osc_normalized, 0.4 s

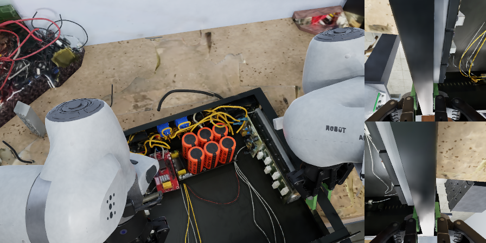R 344 -271 111, -43 -6 -90, 15 -99 -1, 25. L 289 91 119, -42 -7 -91, 16 -99 0, 25. Camera 204 30 771, 48 -9 -87, -19 -98 0

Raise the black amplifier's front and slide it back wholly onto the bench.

[0.065, 0.020, 0.007, 0.002, 0.018, -0.011, 1.00, 0.117, 0.020, 0.000, 0.000, 0.000, 0.000, 1.00]
